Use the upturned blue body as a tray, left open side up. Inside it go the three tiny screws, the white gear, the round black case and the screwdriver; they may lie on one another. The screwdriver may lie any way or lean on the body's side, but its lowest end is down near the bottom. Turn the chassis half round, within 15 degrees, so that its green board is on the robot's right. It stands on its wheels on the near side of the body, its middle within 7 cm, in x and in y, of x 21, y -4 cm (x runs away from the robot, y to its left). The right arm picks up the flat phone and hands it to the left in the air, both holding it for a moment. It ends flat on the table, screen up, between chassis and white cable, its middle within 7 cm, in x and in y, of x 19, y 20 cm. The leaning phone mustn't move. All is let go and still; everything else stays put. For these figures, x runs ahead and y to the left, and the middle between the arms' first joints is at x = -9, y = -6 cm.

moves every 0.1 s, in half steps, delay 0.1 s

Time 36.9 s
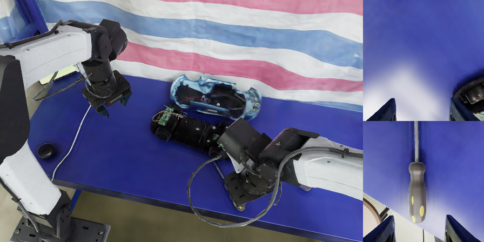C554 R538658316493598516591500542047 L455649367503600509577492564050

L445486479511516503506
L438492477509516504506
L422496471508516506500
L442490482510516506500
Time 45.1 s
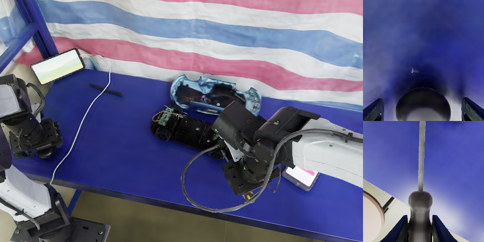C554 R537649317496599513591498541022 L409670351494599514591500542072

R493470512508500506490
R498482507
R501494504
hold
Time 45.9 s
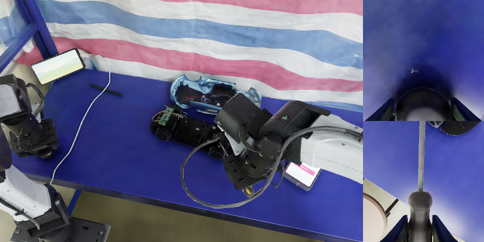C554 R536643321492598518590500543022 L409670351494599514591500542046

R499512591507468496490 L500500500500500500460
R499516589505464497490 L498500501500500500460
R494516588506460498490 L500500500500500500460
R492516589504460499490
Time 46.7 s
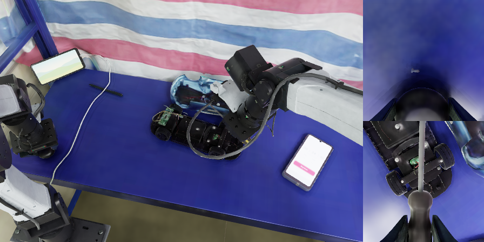C554 R536642352487596526573491567022 L409671350494599514591500542046

R487518586503458505490 L498438507
R485518587504460507490 L490416523511500503490
R485520587504460507490 L484402535516500506490
R487524584502460508490 L486400533516500506490
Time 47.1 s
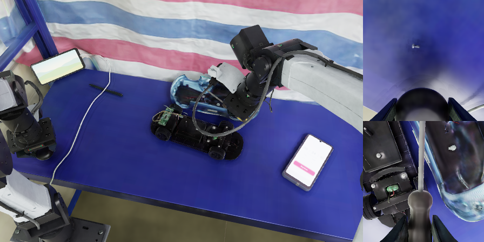C554 R536641368481594529561488578022 L411663347497600508591500542046

R486524582500460508490 L487400528516500506490
R488526580500460508490 L488398526514500507490
R488526582500460508490 L490396525514500507490
R488550571496460507490 L490422525516500506490
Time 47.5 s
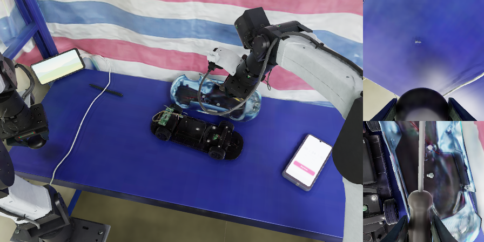C554 R535641383475593529548486587022 L410651348497600508591500542046

R488572565491462506490 L490448523516500506490
R488576540489470507490 L494466516511500503490
R488590518485478506490 L493470514509500504490
R490596501482484503490 L493470514511500503490
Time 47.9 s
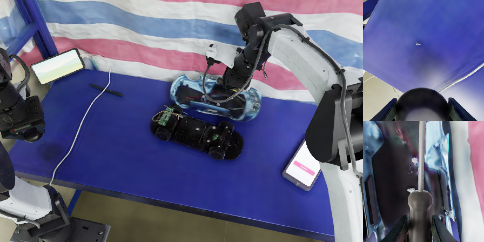C554 R535649392472593523536488593022 L410648349496599510591500542046

R491590496482488503490 L494472516511500503490
R494588493485492504490 L495476512509500504490
R494582493487494505490 L496484507507500502490
R494570493489496507490 L499492502
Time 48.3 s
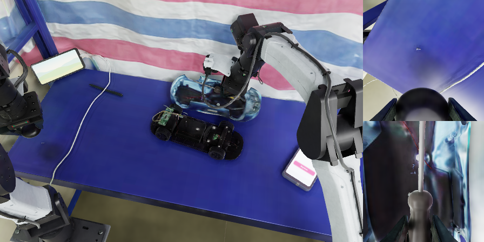C554 R534656393472594520532489594022 L409645351494599514591500542046

R498574484485496504490
R499568482485496504490
R498562484485496504490
R498560484485498504490
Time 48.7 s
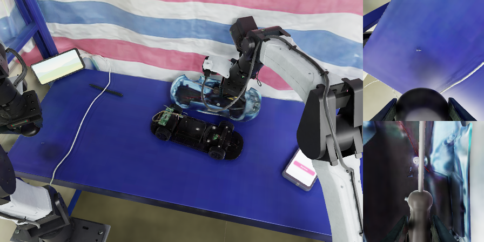C554 R534659393472594520531489594022 L409644351494599514591500542046

R498556484485498506490
R498554484487498505514
R498554484487498505513
R500546484486498504511
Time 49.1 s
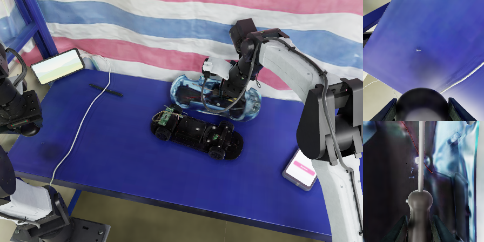C554 R533662392471594518531491595034 L409644351494599515591500542046

R501532489490498503500
R501514496
R501502498
R499470498502502501500
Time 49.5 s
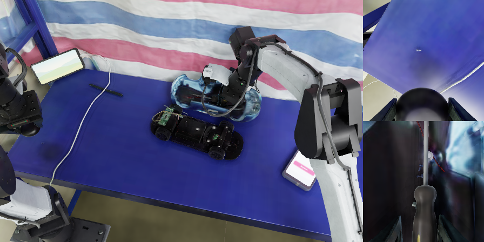C554 R533666391469594514531495595034 L409644351494599514591500542046

R501440498507502502500
R500410500509504504500
R499404504511504503500
R499374513520508507500
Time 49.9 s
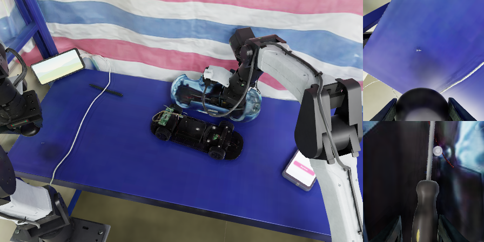C554 R534665388471595509530500595034 L409644351494599514591500542046

R499348519527512509500
R503334512527516509500
R517360494523530510506
R530392480521544511506
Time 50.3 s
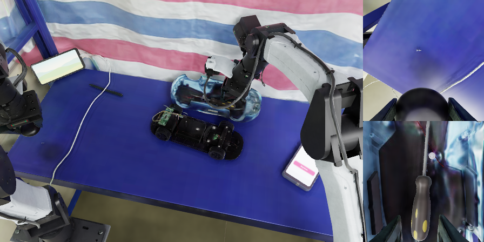C554 R534652389468593518535494594037 L409644351494599514591500542046

R544432462513554509508
R552460453506560507505
R554474455505562505508
R556476454505564505506
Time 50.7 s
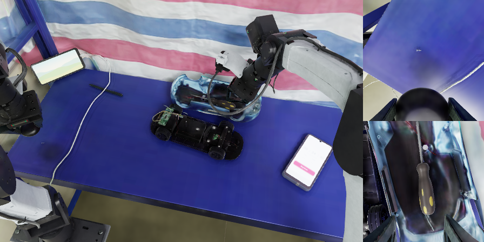C554 R539648382468591528553493584046 L409644351494599514591500542046

R557470458510566506508
R558466460510566506505
R560468460512568505507
R558470462512568505505
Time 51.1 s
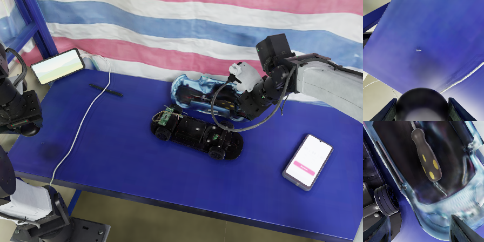C554 R547651372476590537577495564057 L409644351494599514591500542046

R560474462514568505508
R558474462514566505506
R558476460516566504508
R556476461516566504505
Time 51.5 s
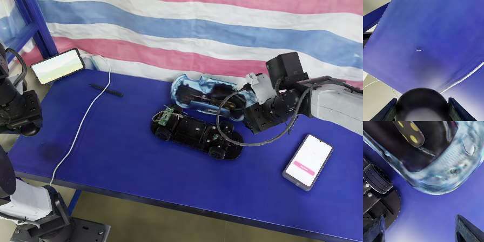C554 R555653363485589544592496539067 L409644351494599514591500542046

R556476461517566502507
R556476463517566502505
R554478463519566501508
R554478463521566501506
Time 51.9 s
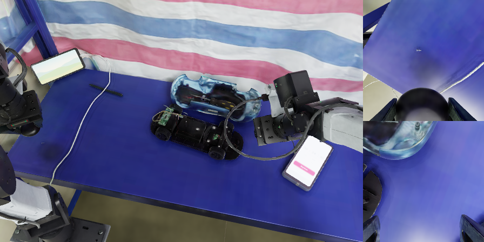C554 R563655355498588548599496511076 L409644351494599514591500542046

R554478461523566500508
R554478461523566500505
R556478463524566498508
R556478463524566498505
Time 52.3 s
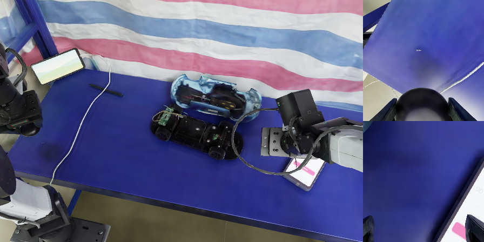C554 R571657346512586549598496483086 L409644351494599514591500542046

R554478463524564496508
R551478466524558496505
R545476474524550496500
R534474487521536494500
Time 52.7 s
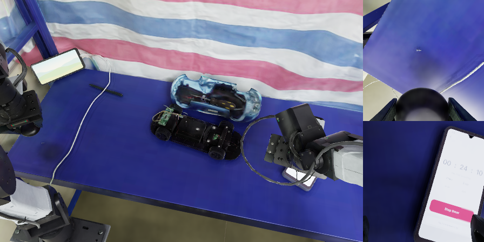C554 R577658339525584548591496458093 L409644351494599514591500542046

R529472490519532495505
R525474491517528494505
R524476490517526494500
R523474492517524494500
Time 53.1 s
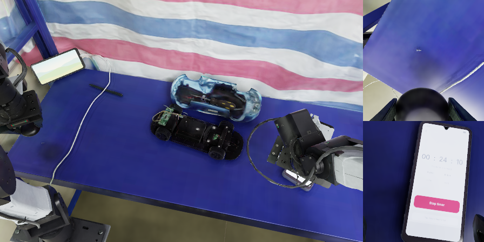C554 R580659336531583546585497448098 L409644351494599514591500542046

R522474490517522494500
R522474490517522494500
R523474492517520494500
R518474497517516494500
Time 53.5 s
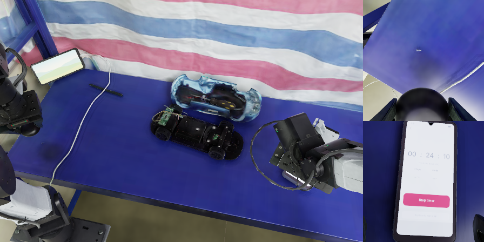C554 R582659334535582544581497441098 L409644351494599515591500542046

R513472501515512494500
R511472503514510492500
R509472504514508492500
R510472506514506492500
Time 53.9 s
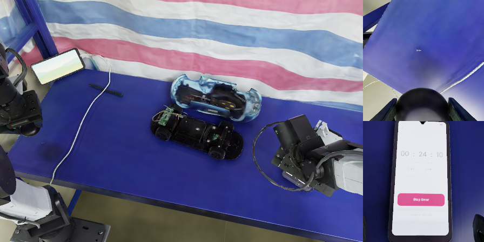C554 R582659333537582544579497439098 L409644351494599515591500542046

R510472506513506493500
R509476504511504495500
R507484502507504496500
R503490503
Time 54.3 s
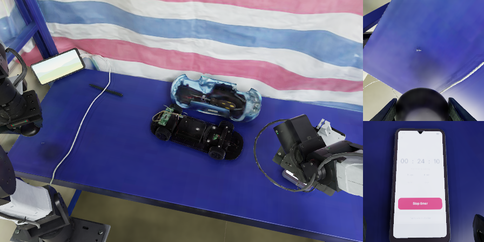C554 R583656334539579548578499437098 L409644351494599515591500542046

hold
hold
hold
hold
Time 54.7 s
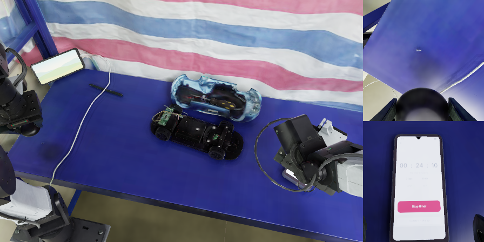C554 R584656334541578548577499437098 L409644351494599515591500542046

L528500511500506500490
L556500523502510499490
L575500532502514499490
L554500523
L552498526504504499490
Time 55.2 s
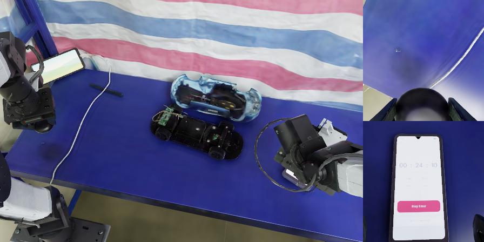C554 R584656334541578548577498437098 L419644355496599516595498532046

L560500532504504499490
L574500539504508499490
L551504530
L551510528500502500490
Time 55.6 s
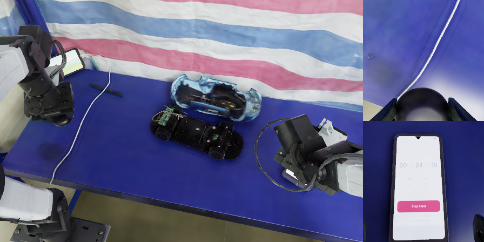C554 R584656334541578548577498437098 L430643359499598519597496525046

L558512532500504500490
L572510539500508500490
L551510530
L551510530499504502490
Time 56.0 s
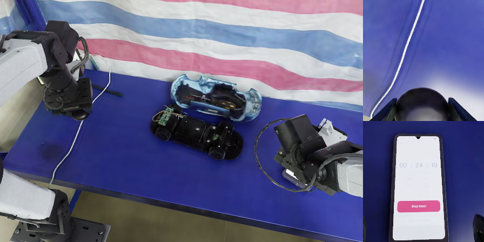C554 R584656334541578548577498437098 L440643363501598520598495519046

L561510534501506502490
L574512539501510502490
L553512530
L551514530501504502490
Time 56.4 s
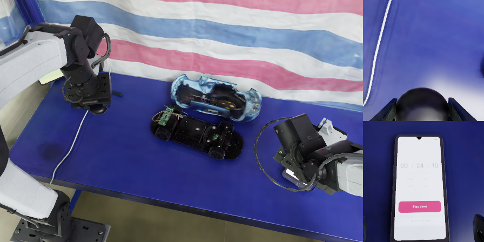C554 R584656334541578548577499437098 L450643368504598521599494512046

L559512534501506502490
L574512539501512502490
L556514531501508502490
L556516531501506502490
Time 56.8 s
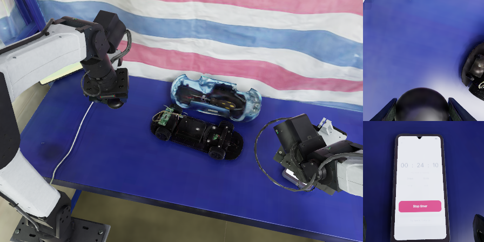C554 R584656334540578548577499437098 L462642373506597522600493504046

L562514533501508502490
L576516538501512502490
L557518529499508502490
L557518529499508502490
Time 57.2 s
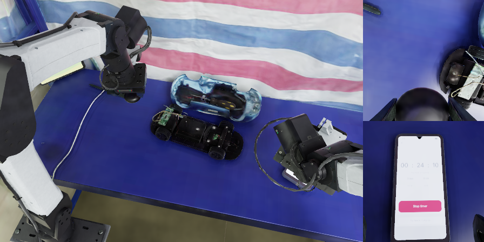C554 R584656334540578548577499437098 L473642378509597523600492496046

L564516533501508502490
L578518536501512502490
L558522524499508502490
L556524525497508503490
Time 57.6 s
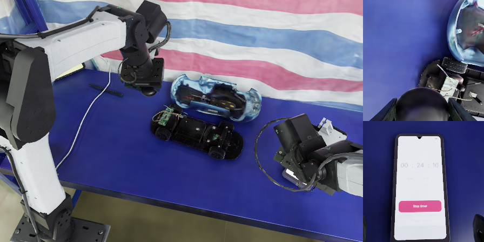C554 R584656334540578548577499437098 L484642383512596524599491489046

L563522529497510503490
L579522533498514501490
L561526519497512503490
L561526519497512503490
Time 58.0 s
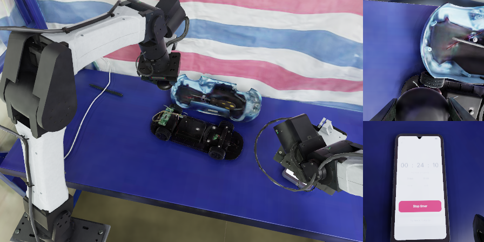C554 R584656334540578548577499437098 L495641389514596525598490484046

L566526524497514503490
L580526531498516501490
L560532517495514503490
L560544517494514502490
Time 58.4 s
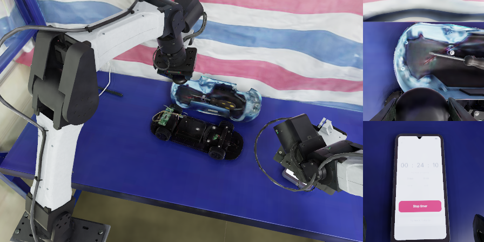C554 R584656334540578548577499437098 L505641393517595526597489477046

L563554521494516502490
L565560520496516501490
L543586505493512504490
L522604498493508504490
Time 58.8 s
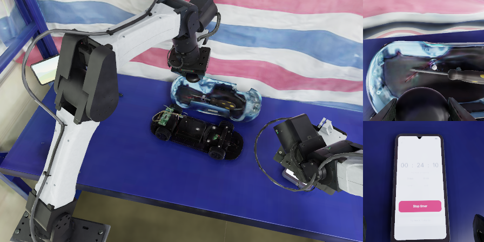C554 R584656334540578548577499437098 L514645397520595525595488471046

L509604496495504503490
L495612483488502509490
L493606479488502509490
L495590483490502509490
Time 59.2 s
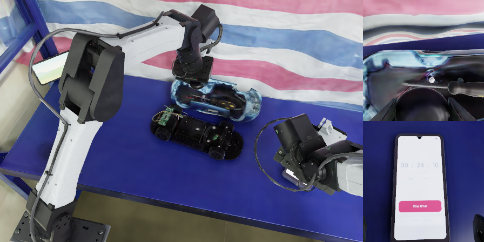C554 R584656334540578548577499437098 L516654399522594527594487470046

L493582481488502509490
L495570483490502509490
L495562483490502509490
L495560483490502509490
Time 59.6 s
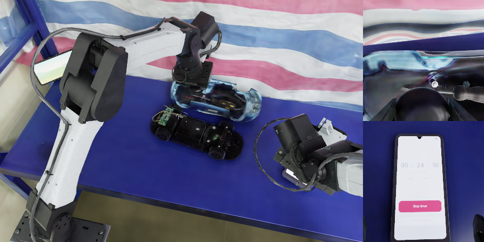C554 R584656334540578548577499437098 L515657399522594527594487470046

L494558483490502509490
L495558483490502509514
L495558483490502509514
L496550485492502508512
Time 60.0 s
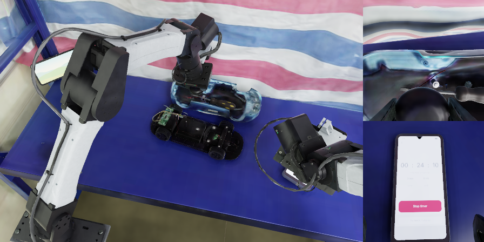C554 R584656334540578548577499437098 L515660398520595525595488470058

L497530488495502505500
L499510496
hold
L498452501
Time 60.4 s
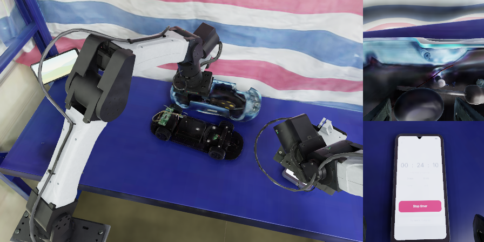C554 R584656334540578548577499437098 L515664396518596522595489469058

L500406500
L497362505
L498338517510504491500
L468384502506510492500
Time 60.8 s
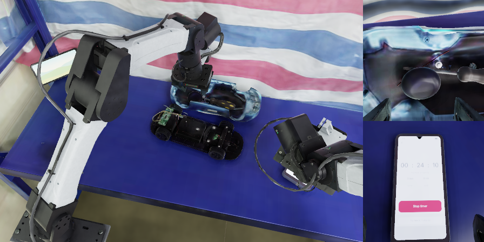C554 R584656334540578548577499437098 L512652393514598516595492469058

L446424498508514492500
L420458486503516495500
L433460491503512497500
L435458490505514495495
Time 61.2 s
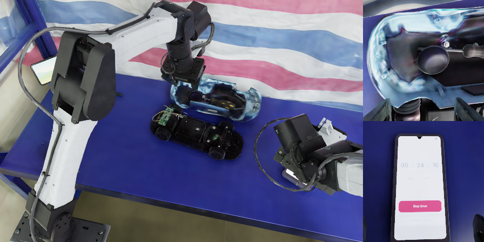C554 R584656334540578548577499437098 L503649391514598514592492463058

L433464482505516495495
L419468476503518497500
L437462488507514494500
L439464489507516494500
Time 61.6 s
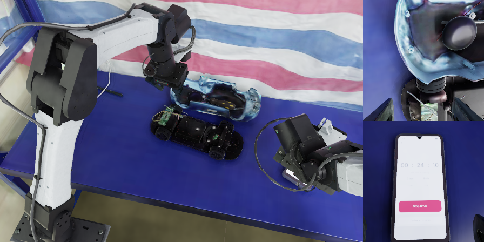C554 R584656334540578548577499437098 L493650387514599510589492456054

L433470482505518497500
L420474478503520497500
L439470489507516496500
L441470488507516496495
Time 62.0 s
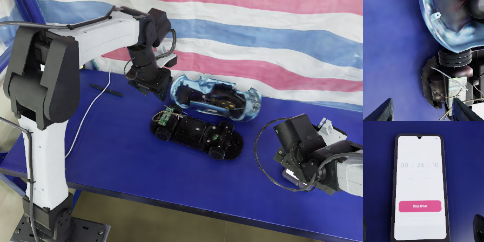C554 R584656334540578548577499437098 L481651384513599506586492449054

L435474482507518496495
L420478478506520498500
L439474487507516496500
L441476488507518496500
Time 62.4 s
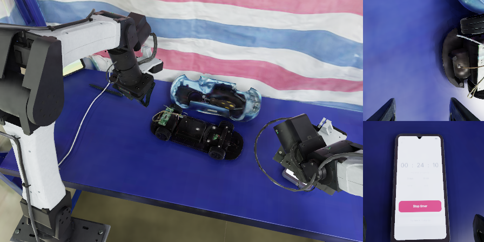C554 R584656334540578548577499437098 L472652380512599504582492443050

L435480482506518498500
L420482478506520498500
L441478487508516498500
L441478487508518498495
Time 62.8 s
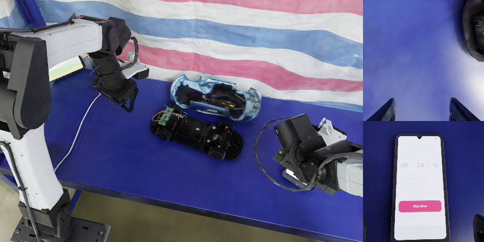C554 R584656334540578548577499437098 L461654377512599501577491437050

L435484482506520500495
L419486476506520500500
L440482483508516500500
L440482483509518502500
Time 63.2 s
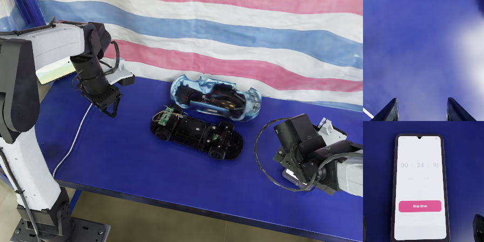C554 R584656334540578548577499437098 L449655372511599498571491430045

L433486482507520502500
L416490479507520504500
L434488484507516504500
L434486484510518506495
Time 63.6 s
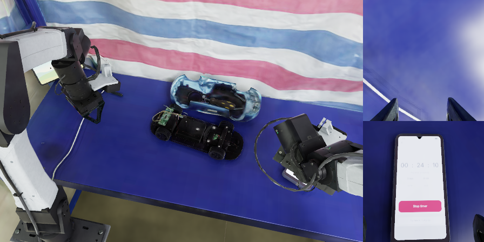C554 R584656334540578548577499437098 L439657368510599496566490425045

L429488481510520506495
L413492477508522506500
L434488484508518506500
L434490484508520506500
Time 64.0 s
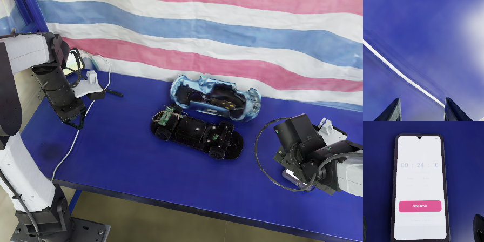C554 R584656334540578548577499437098 L430659365508599495560491421041

L429490481508520508500
L418492478508520508500
L433488482508518508500
L443488486508518506495
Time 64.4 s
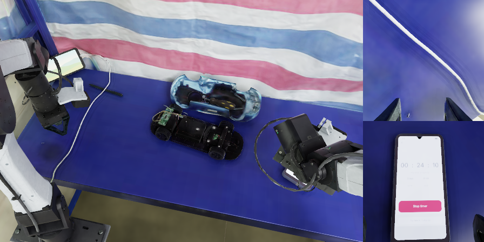C554 R584656334540578548577499437098 L418661361506600494553492415041

L449486486508516506495
L451488488508514506500
L458488488508512506500
L464486491508510506500
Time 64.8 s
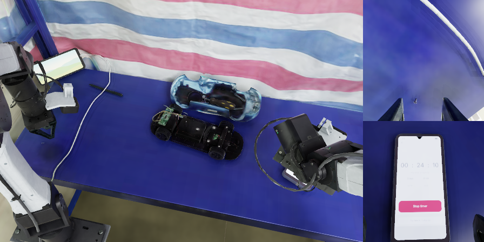C554 R584656334540578548577499437098 L412662359505600494546493412036

L469484492505506505500
L473484493505504505500
L474484494507504504500
L474484494507504504500
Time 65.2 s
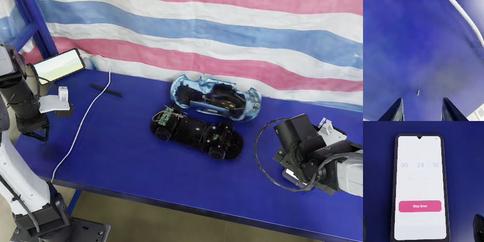C554 R584656334540578548577499437098 L408662358504600494543493410036

L474486494505502505500
L478484495505502505500
L485484498505500505500
L487484499507498504500
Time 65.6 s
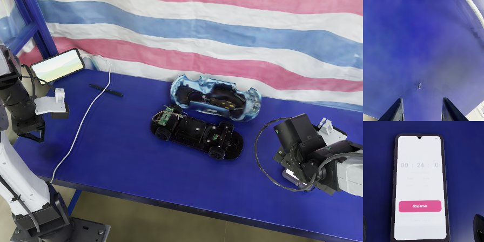C554 R584656334540578548577499437098 L406662358503600494541494409036

L489484499507498502500
L489484499505496503500
L491484498505496503500
L494484500505498503500
